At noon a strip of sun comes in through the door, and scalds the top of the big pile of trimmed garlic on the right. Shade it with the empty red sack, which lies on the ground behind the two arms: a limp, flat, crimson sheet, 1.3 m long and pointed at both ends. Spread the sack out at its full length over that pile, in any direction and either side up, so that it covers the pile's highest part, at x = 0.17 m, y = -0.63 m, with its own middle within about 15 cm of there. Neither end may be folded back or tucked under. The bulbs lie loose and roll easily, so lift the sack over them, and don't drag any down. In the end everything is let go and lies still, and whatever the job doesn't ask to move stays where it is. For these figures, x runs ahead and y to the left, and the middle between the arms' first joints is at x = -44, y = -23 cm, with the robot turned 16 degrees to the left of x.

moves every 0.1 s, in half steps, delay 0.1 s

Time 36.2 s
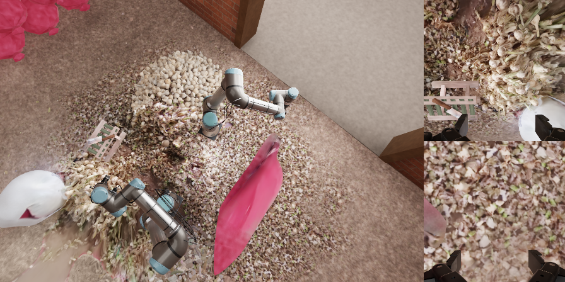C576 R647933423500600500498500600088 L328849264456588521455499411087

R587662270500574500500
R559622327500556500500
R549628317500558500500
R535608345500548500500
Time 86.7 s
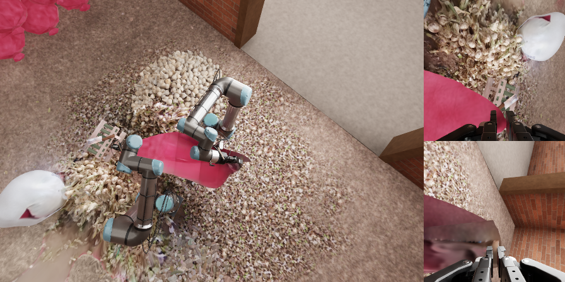C576 R547831299587549492549413496009 L360828316443582504418443508015

R466518512 L466464510
R465518511 L466464510502500503490
R465520511500500496492 L466464510
R465520511 L466464510
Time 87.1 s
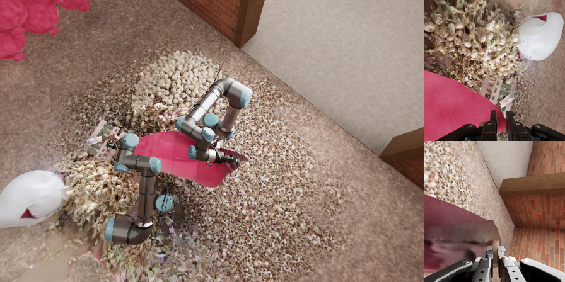C576 R543833300587548492548412496009 L356824317443582504418443508015

R471518509 L473470508
R471516509 L472470507
R469516510501498497492 L472468507501500502490
R467516511 L470466508
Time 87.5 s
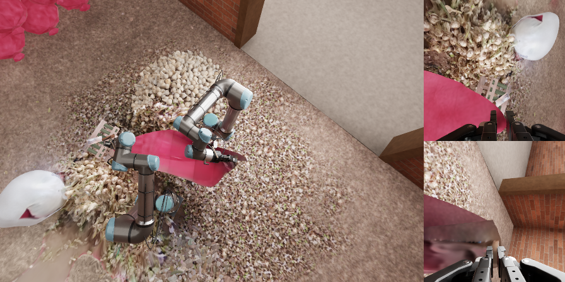C576 R539835301588547492547412496009 L353820317442581505419442507015

R464518513 L470464508502498503490
R464518513 L468462509
R462520514501498497492 L467462507
R462520514 L467462507
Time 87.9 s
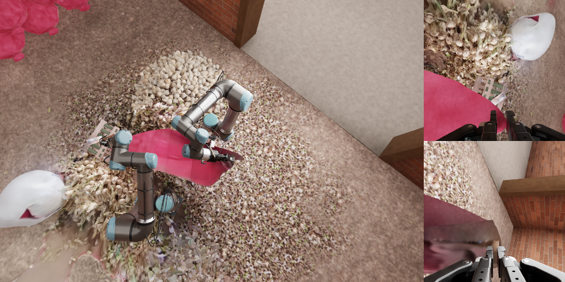C576 R535836303588546492546411497009 L349816318441581505420441507015

R462520514 L467462507499498503490
R470516512 L473468506
R468516513 L473468506
R467516514503498496492 L472468504499498503490
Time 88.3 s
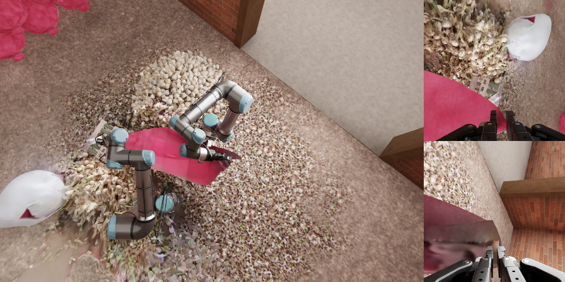C576 R531839305589546493546411497009 L345811319440580504420440506015

R463516516 L471466505
R461516517 L468464504502498503490
R461516517 L468464504
R460518518 L466464505
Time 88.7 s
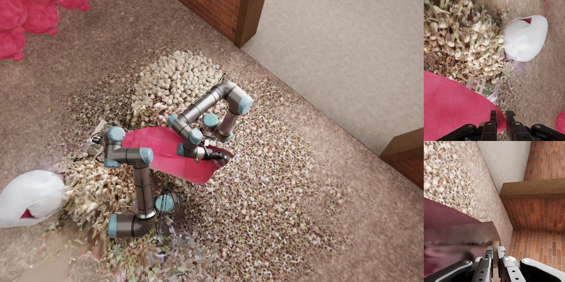C576 R527840306589545493545411497009 L342808320440580504421439506015

R460518518501498497492 L467462507502498503490
R460518518 L467462507
R467514514 L472468504
R465514515 L472470504
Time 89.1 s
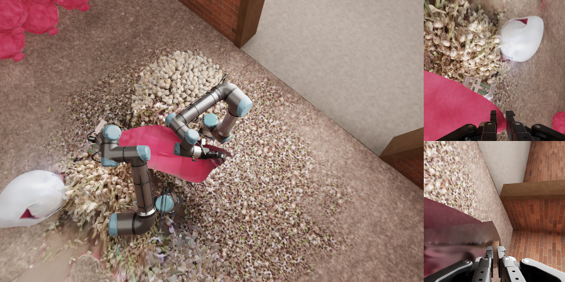C576 R522842308589544494544410497009 L338804320439579504421438505015

R463514516500496500492 L471470502499498503490
R460514518 L470468500
R458516519 L469468501500498504490
R456516520 L469466501
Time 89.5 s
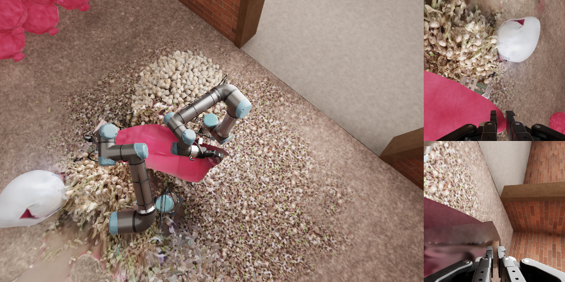C576 R517843311589545495545410498009 L334799321438578503422438504015

R456514520502496499492 L467466502500496504490
R456516520 L467466502
R456516520 L466466501
R463512516 L473472501
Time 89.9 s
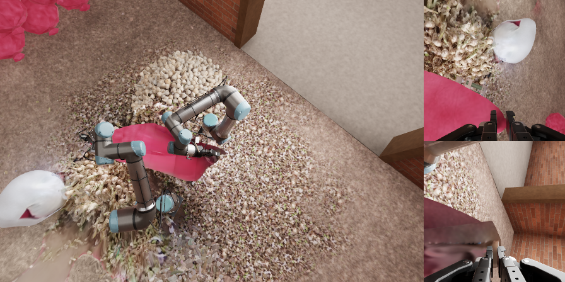C576 R513845313589545496545411498009 L330796321436577502423436504015

R463512516 L472474499500498504490
R461510517500496500492 L474474498
R460512518 L471474498500496504490
R456512520 L471474498
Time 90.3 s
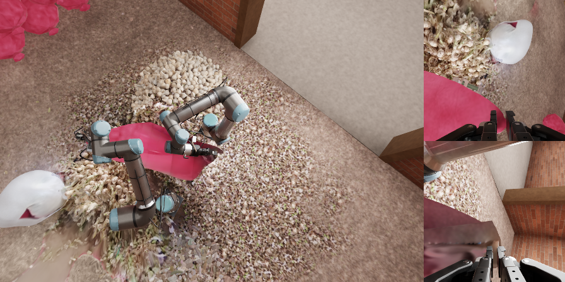C576 R508846315589545497545410499009 L327793321435576502424435503015

R454510521501496502492 L469474499
R454510521 L469474499502496503490
R454510521501496502492 L469474497
R454512521 L469472497500496504490
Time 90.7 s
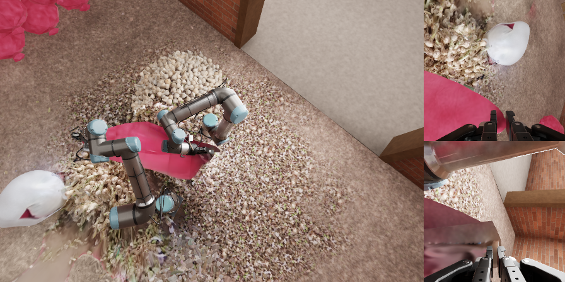C576 R503847317589545498545411499009 L323790321435576501424434502015

R461510517 L474476498
R461510517500496500492 L474478498
R461508517 L475482496499496503490
R459508521501494502492 L473482497
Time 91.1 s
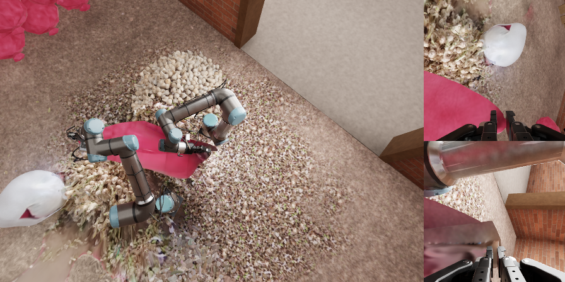C576 R498848320589546499546411500009 L320787320433575500425433501015

R457508522 L472482495500494504490
R455508523499494503492 L472480495500494504490
R454508521 L471480493500494504490
R453508522499496503492 L471480493
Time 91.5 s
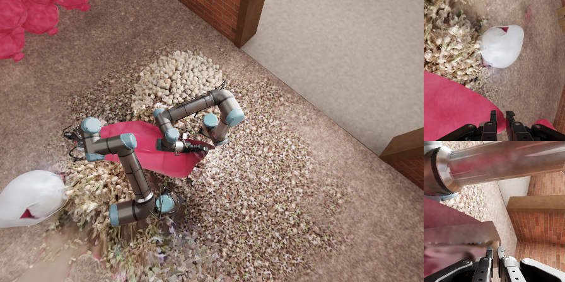C576 R493849322589547501547411501009 L316784320432573498427432499015

R453510522501496502492 L471480493
R461508520 L475484496501496502490
R464508518501496502492 L476486495
R466506517501496502492 L479488496501496502490
